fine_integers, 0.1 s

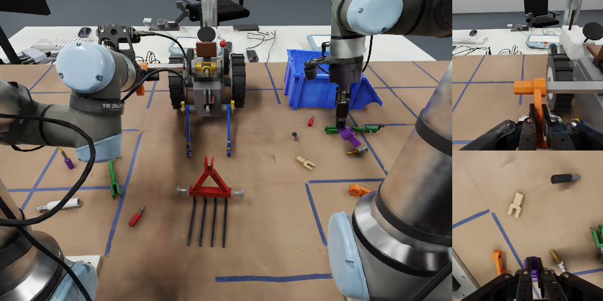R 409 -342 126, -29 -11 -95, 89 -40 -22, 10. L 519 189 213, 86 0 -51, -1 -100 0, 11. Camera -127 -1 562, 71 -5 -70, -5 -100 1
40878,-34199,12619,-25361,-16779,4667,968,51917,18925,21290,27259,-80,15561,1056

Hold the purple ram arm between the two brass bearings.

44205,-24044,16451,-23111,-17879,504,0,51906,18917,21277,27258,-83,15563,0
